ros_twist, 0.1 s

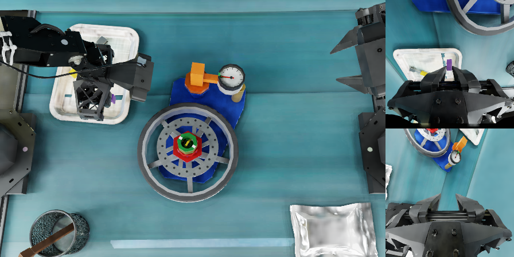R 110 -250 234, 23 45 -86, 88 29 38, 44. L 116 201 79, 0 -1 -100, -100 10 0, 15. Camera -163 5 775, 28 1 -96, 0 -100 -1

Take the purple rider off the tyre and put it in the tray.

right_twist: {linear: {x: 0.000, y: 0.000, z: 0.000}, angular: {x: 0.00, y: 0.00, z: 0.00}}
right_gripper: {position: 0.045}
left_twist: {linear: {x: 0.000, y: -0.001, z: -0.049}, angular: {x: 0.00, y: 0.00, z: 0.00}}
left_gripper: {position: 0.000}
